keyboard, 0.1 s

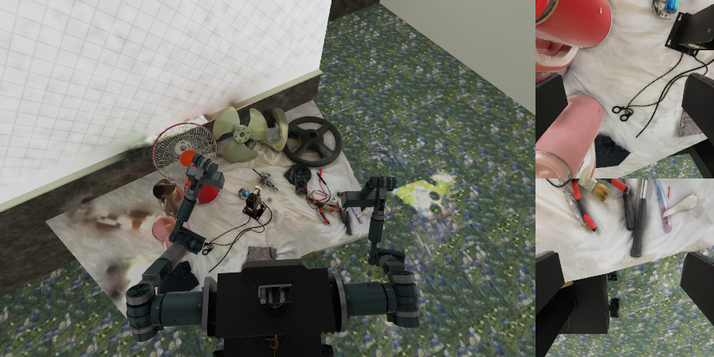R 406 1262 540, -2 100 3, 100 1 3, 80. L -279 1177 615, -2 100 9, 97 4 -22, 80. Camera 1506, -1 87 49, 100 1 0

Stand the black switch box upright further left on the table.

L> d33 f21 w8 i1 e3
